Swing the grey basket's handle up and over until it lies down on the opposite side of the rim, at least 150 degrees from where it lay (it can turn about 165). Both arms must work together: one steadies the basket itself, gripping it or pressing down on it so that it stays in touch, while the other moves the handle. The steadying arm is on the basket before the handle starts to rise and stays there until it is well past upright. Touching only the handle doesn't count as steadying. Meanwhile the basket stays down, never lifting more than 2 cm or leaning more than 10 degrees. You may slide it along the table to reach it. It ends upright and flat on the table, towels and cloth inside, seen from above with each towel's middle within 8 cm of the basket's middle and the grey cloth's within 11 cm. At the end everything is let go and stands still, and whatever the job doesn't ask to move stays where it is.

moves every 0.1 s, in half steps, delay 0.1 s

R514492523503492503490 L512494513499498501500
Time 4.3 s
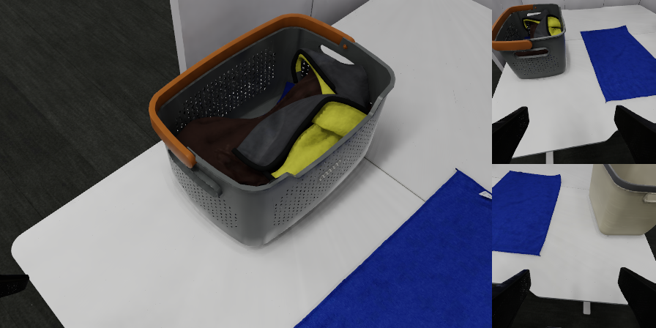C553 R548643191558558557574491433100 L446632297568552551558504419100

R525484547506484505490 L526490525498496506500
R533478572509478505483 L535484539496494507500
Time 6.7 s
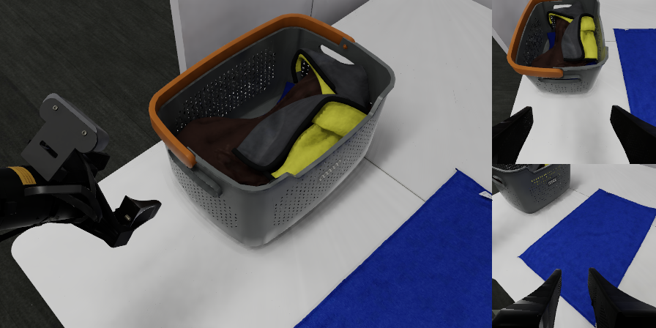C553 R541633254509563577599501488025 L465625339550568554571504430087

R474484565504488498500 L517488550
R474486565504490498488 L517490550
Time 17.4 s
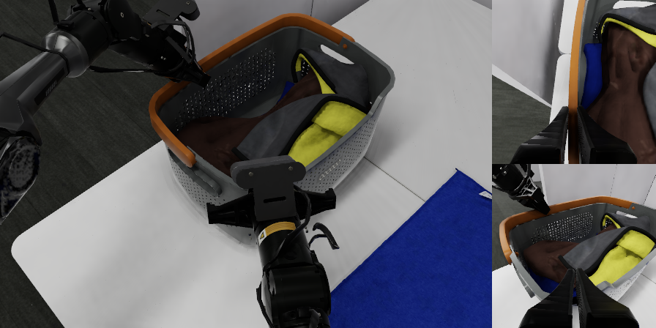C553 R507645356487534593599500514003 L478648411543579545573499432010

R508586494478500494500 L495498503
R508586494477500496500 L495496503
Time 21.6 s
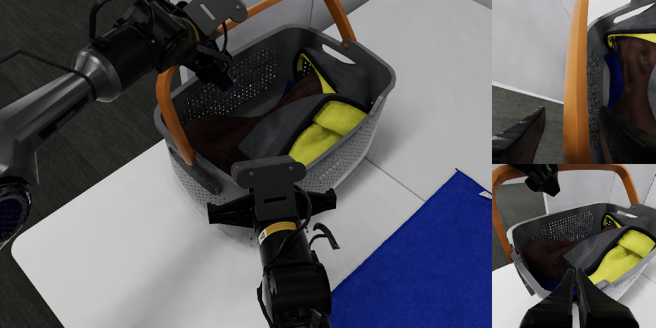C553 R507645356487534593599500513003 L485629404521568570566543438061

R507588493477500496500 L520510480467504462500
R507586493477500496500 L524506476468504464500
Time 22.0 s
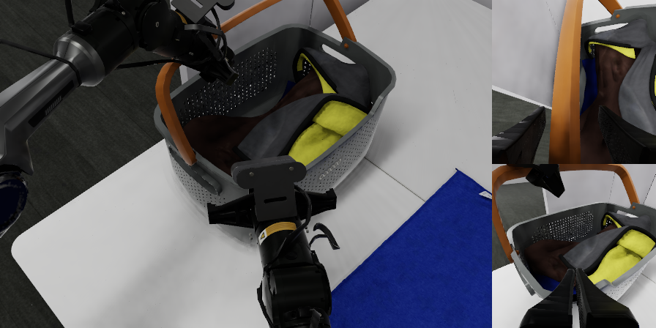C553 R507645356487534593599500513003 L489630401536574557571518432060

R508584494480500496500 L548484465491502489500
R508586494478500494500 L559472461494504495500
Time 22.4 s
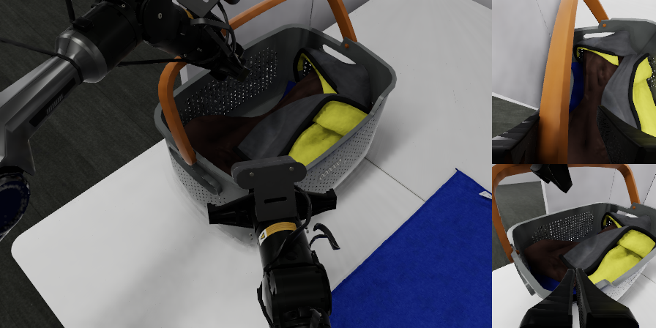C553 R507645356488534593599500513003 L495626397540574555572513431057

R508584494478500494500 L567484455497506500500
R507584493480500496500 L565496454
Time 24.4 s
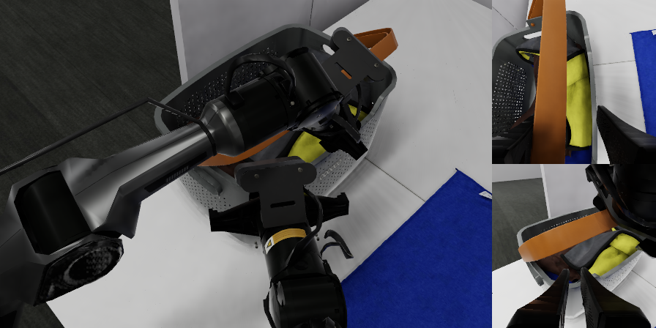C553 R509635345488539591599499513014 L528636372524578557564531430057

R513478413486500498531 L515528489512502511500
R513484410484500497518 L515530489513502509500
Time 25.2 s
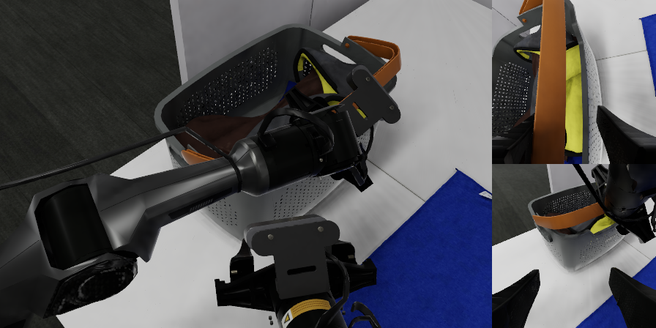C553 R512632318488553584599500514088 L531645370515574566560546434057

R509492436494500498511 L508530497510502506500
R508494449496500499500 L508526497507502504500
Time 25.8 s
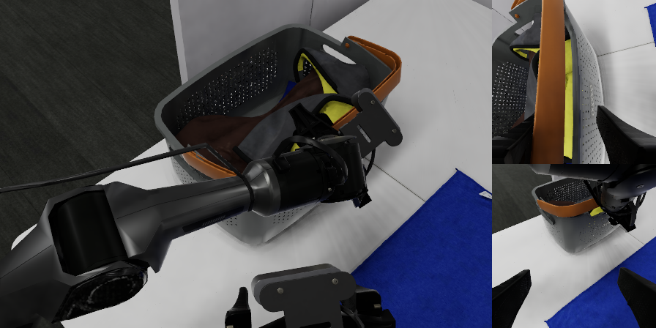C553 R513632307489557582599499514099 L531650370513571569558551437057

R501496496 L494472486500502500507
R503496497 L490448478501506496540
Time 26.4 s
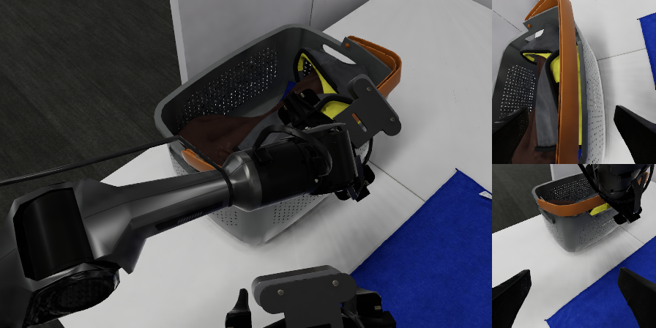C553 R513632306489557582599499514099 L529639366518570569559548435099

R503494497 L497442473502510486500
R503494497 L500456479501508490500
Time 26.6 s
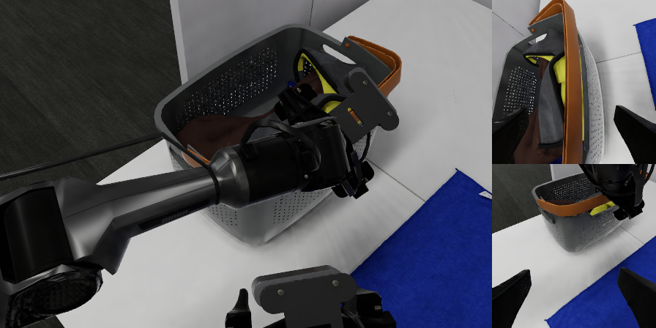C553 R513632306489557582599499514099 L528635364522570568559546434099

R503494497 L500462482502508491500
R503494497 L499468483501506493500
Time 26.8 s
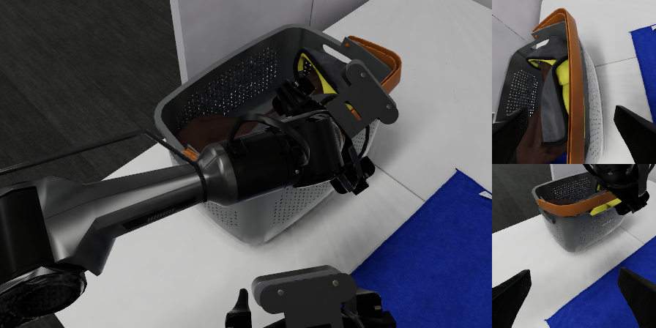C553 R514632306489557582599499514099 L528632364524569568559545433099

R503494497 L500468484501506493500
R501496499 L500468484501506493500
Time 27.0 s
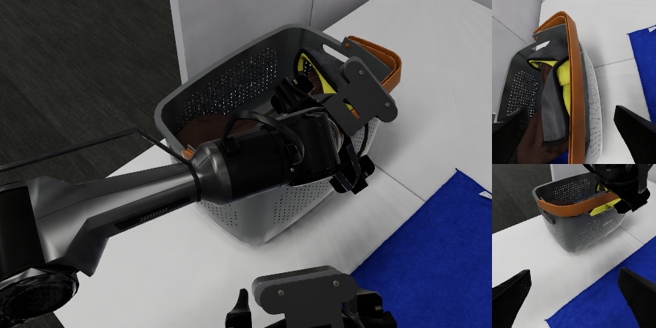C553 R514631306489556582599499514099 L528630363526569568559544433099

L502472486501506493500
L502472486501506493500
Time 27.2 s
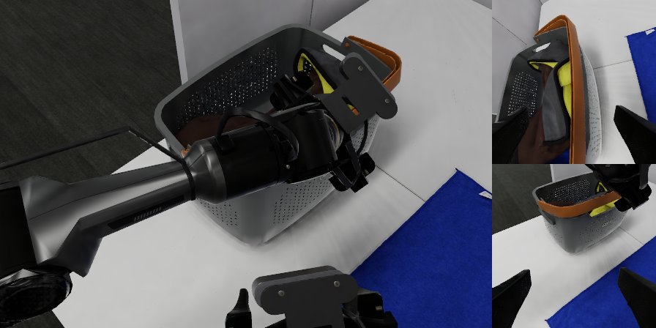C553 R514631306489556582599499514099 L527628362527568568559543432099

L502474486502506494500
L501474487502506494500
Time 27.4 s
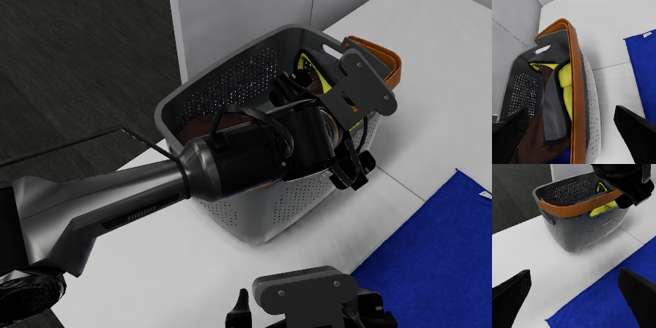C553 R514631306489556582599499514099 L527627362529568567559543432099

L501478487502504494500
L501484490501504496500
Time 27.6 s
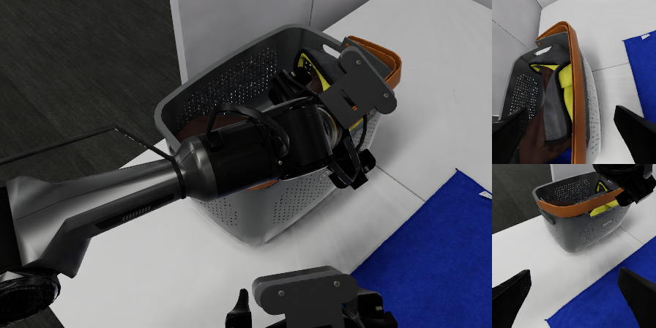C553 R514631306489556582599499514099 L527625361530568568559543432099

L502490491
L504492493
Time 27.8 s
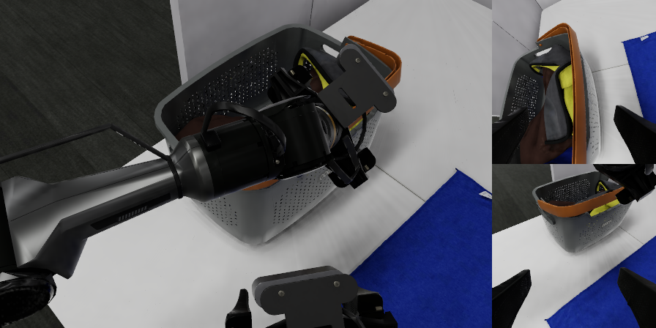C553 R514631306489557582599499514099 L527625361530568567559542431099

L504492493
L502492494
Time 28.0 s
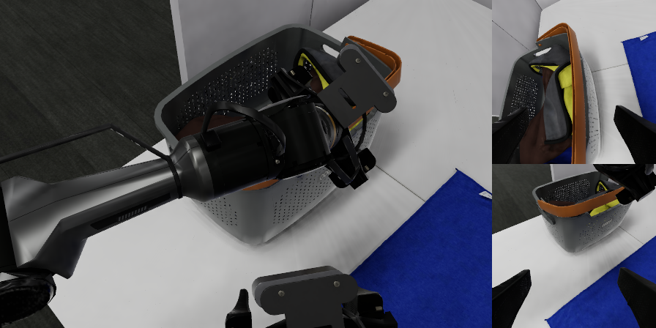C553 R514631306489557582599499514099 L527625361530568567559542431099

L502492494
L502492494
L502492494
L502492494
L502492494
L503494497
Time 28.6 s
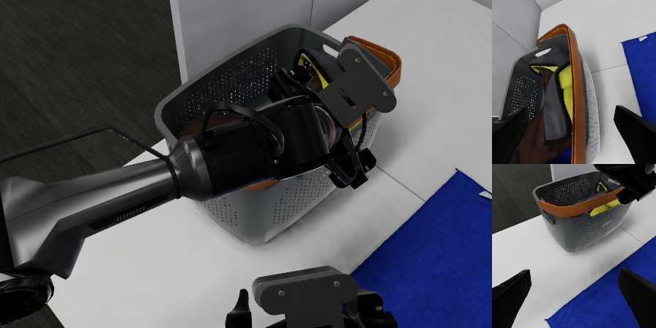C553 R514631306489557582599499514099 L527624360531567567559542431099

hold
hold
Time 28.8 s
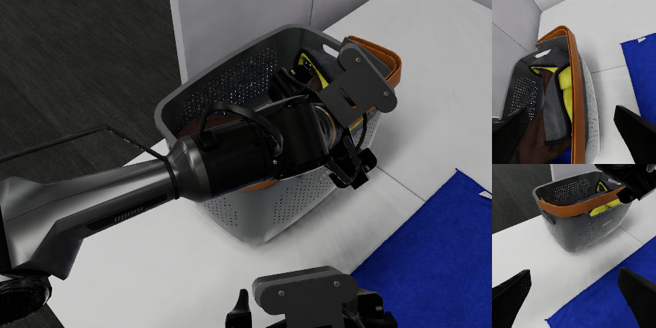C553 R514631306489557582599499514099 L527624360531567567559542431099

hold
hold
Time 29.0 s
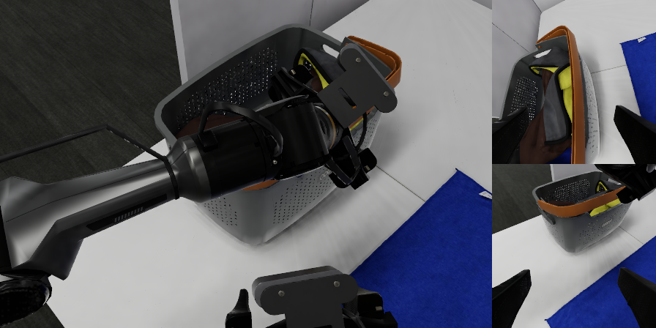C553 R514631306489557582599499514099 L527624360531567567559542431099

hold
hold
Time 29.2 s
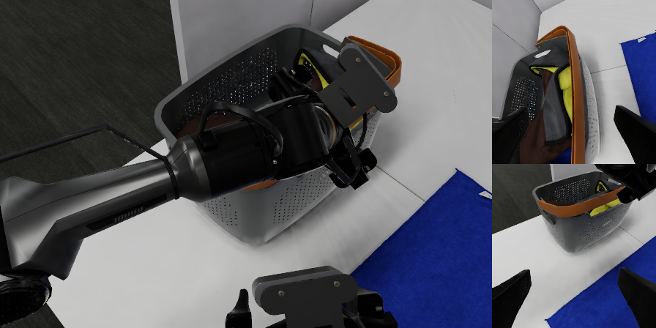C553 R514631306489557582599499514099 L528624360531567567559542431099

hold
hold
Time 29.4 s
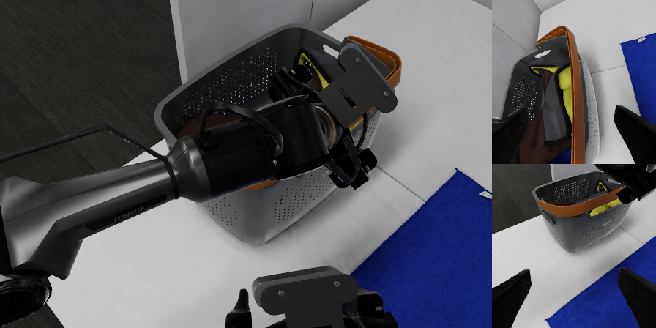C553 R514631306489557582599499514099 L528624360531567567559542431099

hold
hold
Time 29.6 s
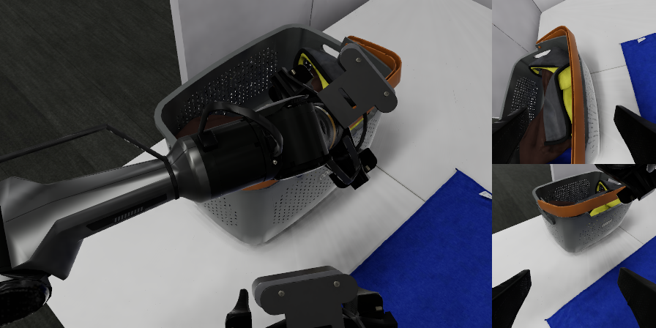C553 R514631306489557582599499514099 L528624360531567567559542431099

hold
hold
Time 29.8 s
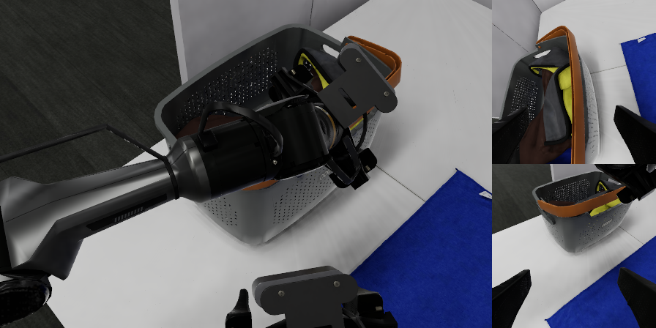C553 R514631306489557582599499514099 L528624360531567567559542431099

done
